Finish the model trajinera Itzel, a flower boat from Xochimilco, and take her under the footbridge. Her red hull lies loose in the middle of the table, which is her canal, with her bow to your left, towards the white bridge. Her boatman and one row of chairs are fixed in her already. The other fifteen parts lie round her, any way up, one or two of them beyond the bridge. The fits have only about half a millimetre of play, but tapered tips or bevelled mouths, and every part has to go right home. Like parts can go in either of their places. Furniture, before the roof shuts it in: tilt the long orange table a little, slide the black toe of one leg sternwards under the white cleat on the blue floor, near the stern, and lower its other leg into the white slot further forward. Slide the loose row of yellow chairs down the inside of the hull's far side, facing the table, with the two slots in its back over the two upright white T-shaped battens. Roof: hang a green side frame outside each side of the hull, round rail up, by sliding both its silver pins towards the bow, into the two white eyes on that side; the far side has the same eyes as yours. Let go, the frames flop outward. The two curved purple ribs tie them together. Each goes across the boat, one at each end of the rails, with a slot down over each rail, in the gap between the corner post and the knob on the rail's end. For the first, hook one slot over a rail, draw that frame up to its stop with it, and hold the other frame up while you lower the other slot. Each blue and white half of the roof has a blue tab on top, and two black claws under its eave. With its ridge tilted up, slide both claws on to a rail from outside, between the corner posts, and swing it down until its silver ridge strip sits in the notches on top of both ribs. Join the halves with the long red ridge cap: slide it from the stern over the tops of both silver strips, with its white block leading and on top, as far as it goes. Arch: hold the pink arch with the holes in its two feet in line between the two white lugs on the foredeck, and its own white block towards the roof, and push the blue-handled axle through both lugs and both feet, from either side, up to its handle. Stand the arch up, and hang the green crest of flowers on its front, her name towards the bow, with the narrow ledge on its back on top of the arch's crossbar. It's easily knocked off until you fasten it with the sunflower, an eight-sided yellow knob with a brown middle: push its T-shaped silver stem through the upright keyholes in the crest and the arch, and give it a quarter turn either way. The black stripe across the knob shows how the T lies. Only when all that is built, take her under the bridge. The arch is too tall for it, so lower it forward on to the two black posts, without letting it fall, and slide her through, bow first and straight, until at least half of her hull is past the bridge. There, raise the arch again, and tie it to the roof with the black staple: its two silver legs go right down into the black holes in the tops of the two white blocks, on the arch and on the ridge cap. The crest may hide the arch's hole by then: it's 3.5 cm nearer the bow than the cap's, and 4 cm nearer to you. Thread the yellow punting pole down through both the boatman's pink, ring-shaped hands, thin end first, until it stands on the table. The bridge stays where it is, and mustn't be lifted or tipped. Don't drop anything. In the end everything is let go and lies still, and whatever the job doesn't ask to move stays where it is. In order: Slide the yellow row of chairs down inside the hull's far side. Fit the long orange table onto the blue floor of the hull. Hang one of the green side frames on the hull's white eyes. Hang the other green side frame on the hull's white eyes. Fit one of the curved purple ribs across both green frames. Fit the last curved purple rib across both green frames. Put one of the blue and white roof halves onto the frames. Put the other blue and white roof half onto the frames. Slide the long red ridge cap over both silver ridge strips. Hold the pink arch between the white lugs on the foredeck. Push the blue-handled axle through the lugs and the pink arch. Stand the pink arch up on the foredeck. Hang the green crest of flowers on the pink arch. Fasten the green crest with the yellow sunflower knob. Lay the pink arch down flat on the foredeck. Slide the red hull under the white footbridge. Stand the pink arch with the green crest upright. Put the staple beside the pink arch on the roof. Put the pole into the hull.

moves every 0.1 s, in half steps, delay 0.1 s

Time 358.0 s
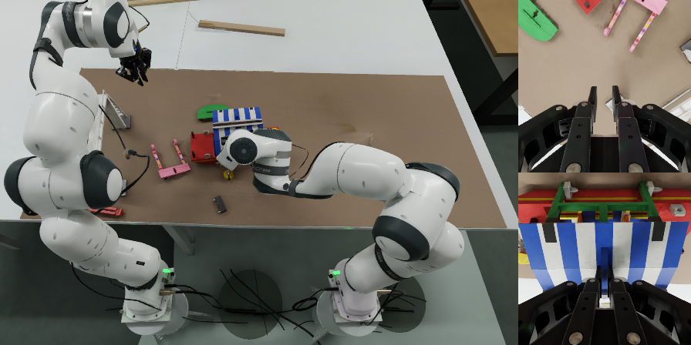C563 R487738406491577564401499487009e583649302 L407700434500600499445500416020e403650317

R501502511
R499500507
hold
hold
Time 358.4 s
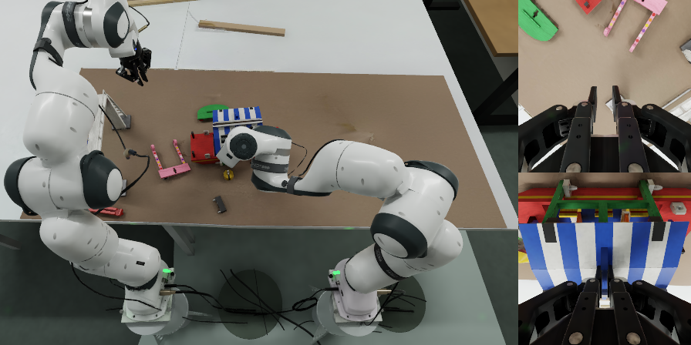C563 R487738407491578562401499487009e583649303 L407700434500600499445500416020e403650317

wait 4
R500500506
R501500508
R499500510497502500492
R499500510496502499492
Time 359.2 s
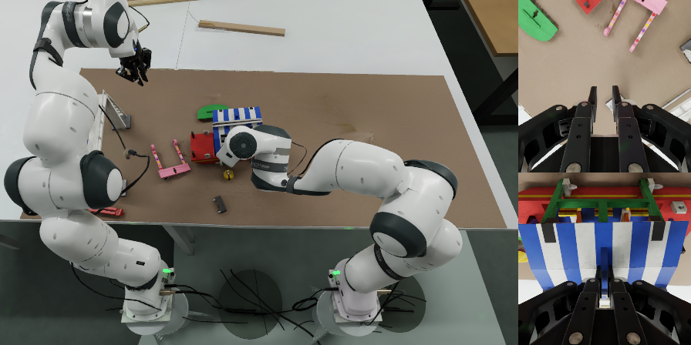C563 R487738408491578562401499487009e583649304 L407700434500600499445500416020e403650317

R499502510493502499492
R501504508491502498492
R500504506491500498492
R500504506491500498492
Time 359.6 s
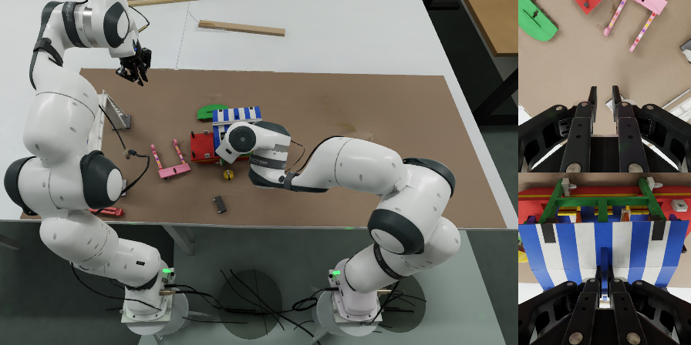C563 R486738410492580559401498488009e582649305 L407700434500600499445500416020e403650317

R499504507490500496492
R501504508490500496492
R499504507490500496492
R499504507490500496492
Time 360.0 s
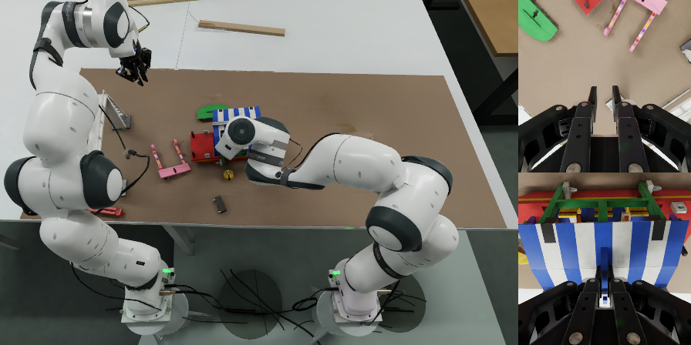C563 R486739410492583555401498489009e581650307 L407700434500600499445500416020e403650317

R500504506489498498492
R500504506487498497492
R500504506491498498492
R500506503494500498492
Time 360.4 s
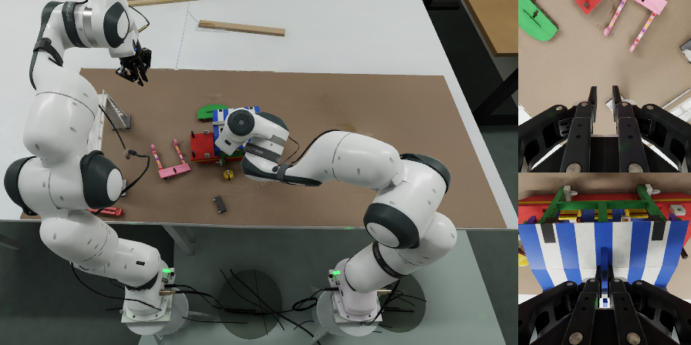C563 R486739411493586550401498489009e581650308 L407700434500600499445500416020e403650317

R501508499
R501508499
R501508499
R501508499
R503508497
R503508497
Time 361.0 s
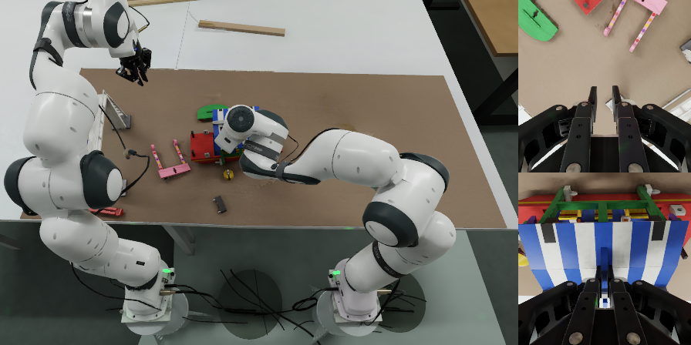C563 R486738412493587549401498489009e581650309 L407700434500600499445500416020e403650317

R501508496
R501508496
R503508497
R501508499
R501508499
R501508499499500499514
R501508499499500499511
R501508499499500499511
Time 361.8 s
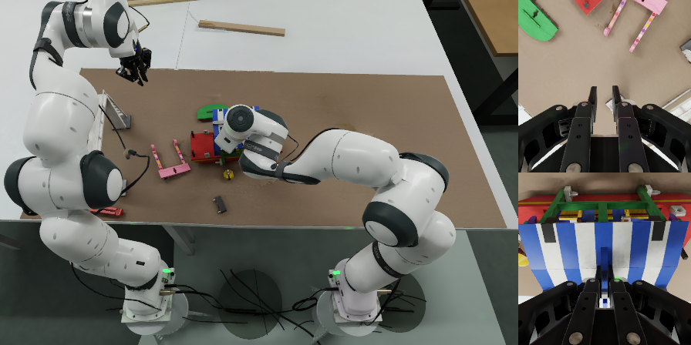C563 R486739411493587549401499489013e580650309 L407700434500600499445500416020e403650317

R501504499
R504502496
R502502494
R502502494
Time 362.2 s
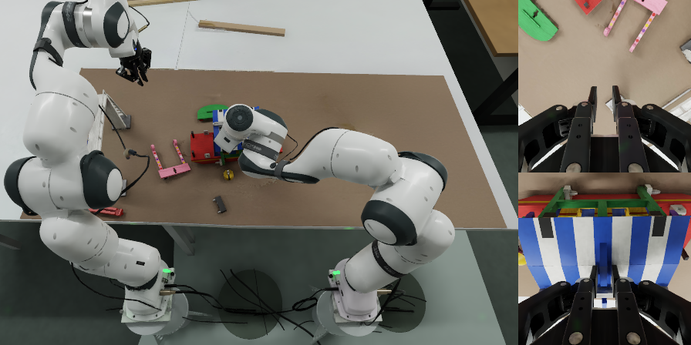C563 R486739412493587549401499489020e580651310 L407700434500600499445500416020e403650317

R502502494
R502502494
R502502494
R504502496
R505488486 L497490473496484499500
R506472478 L492482445493470499500
R506472478 L492482445491472498500
R507456474 L488474426489466498500
R507440471 L486472413486458498500
